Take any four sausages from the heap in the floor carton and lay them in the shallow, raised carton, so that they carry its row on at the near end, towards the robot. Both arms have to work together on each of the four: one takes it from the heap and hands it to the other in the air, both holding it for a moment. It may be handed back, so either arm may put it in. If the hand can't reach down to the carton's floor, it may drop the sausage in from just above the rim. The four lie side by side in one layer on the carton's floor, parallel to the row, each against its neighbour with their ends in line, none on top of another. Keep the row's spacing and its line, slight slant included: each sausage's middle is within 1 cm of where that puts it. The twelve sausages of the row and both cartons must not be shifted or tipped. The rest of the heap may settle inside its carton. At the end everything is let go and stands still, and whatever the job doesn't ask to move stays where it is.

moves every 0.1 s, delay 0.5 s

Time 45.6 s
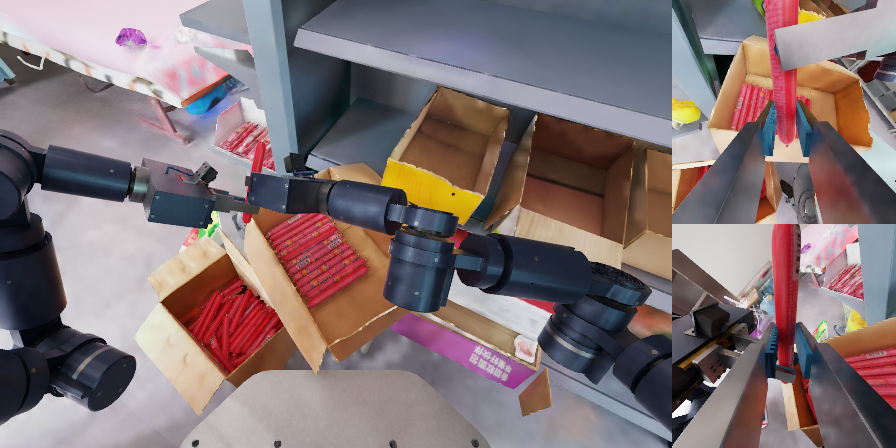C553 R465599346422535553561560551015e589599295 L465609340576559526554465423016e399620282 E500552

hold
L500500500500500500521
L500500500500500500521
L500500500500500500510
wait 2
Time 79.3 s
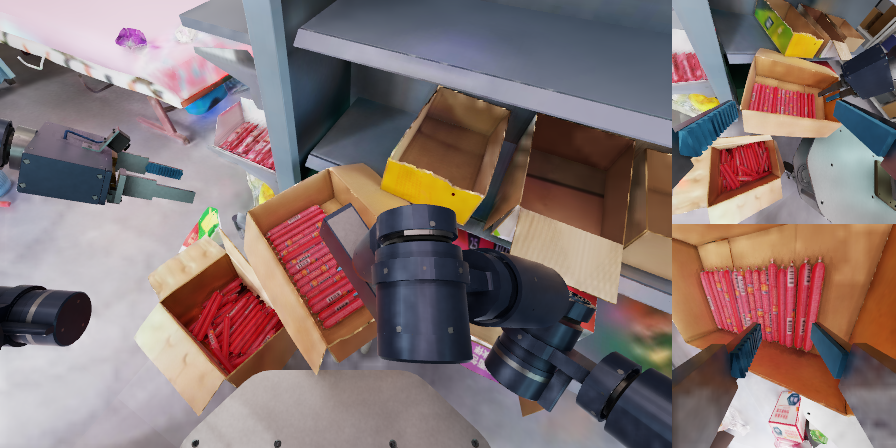C553 R505628315487594533554534423047e567600289 L443590335576560525552467421092e381608293 E500552

hold
hold
hold
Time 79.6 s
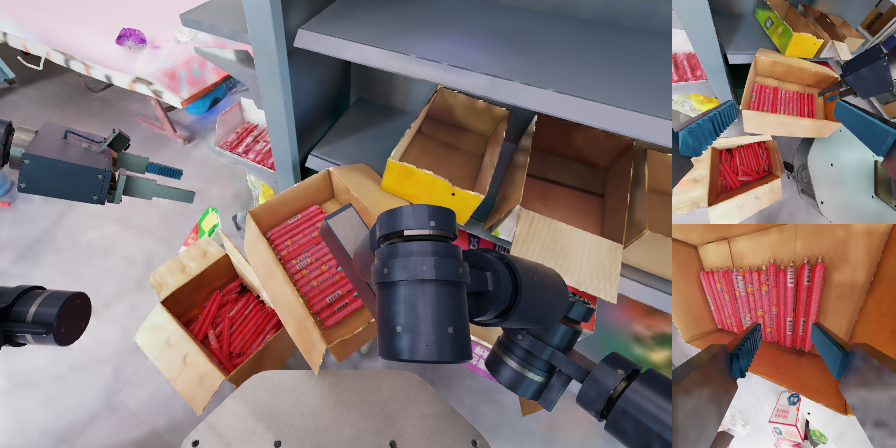C553 R505628315487594533554534423047e567600289 L443590335576560525552467421092e381608293 E500552

done
